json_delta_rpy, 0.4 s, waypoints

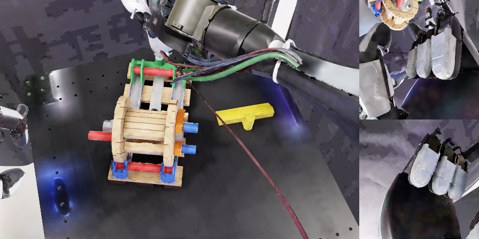R 648 -29 111, -4 26 -96, -99 -13 0, 24, tips 33 95 71, 33 45 76, 25 75 6, 39 75 -6, 52 74 -22. L 455 212 182, 1 -64 -76, 91 -32 28, 27, tips 23 -95 69, 22 -41 71, 23 -72 9, 39 -70 -3, 56 -67 -12. Camera 171 74 698, 47 -14 -87, -29 -96 0

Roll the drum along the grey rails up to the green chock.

{"right": {"position": {"x": -22.8, "y": 7.8, "z": 28.8}, "rotation": {"roll": -0.5, "pitch": -0.1, "yaw": 0.5}, "grip": 0.32, "thumb": {"thumb_x": 0.0, "thumb_y": -0.1, "thumb_z": 0.0}, "index": {"index_x": 0.0, "index_y": 0.1, "index_z": 0.0}, "middle": {"middle_x": 0.0, "middle_y": 0.0, "middle_z": 0.1}, "little": {"little_x": -0.1, "little_y": 0.0, "little_z": -0.1}}, "left": {"position": {"x": 0.2, "y": 0.0, "z": -0.1}, "rotation": {"roll": 0.0, "pitch": 0.0, "yaw": -0.1}, "grip": 0.34, "thumb": {"thumb_x": 0.0, "thumb_y": 0.7, "thumb_z": -0.1}, "index": {"index_x": 0.0, "index_y": -0.1, "index_z": 0.0}, "middle": {"middle_x": 0.1, "middle_y": 0.0, "middle_z": 0.1}}}
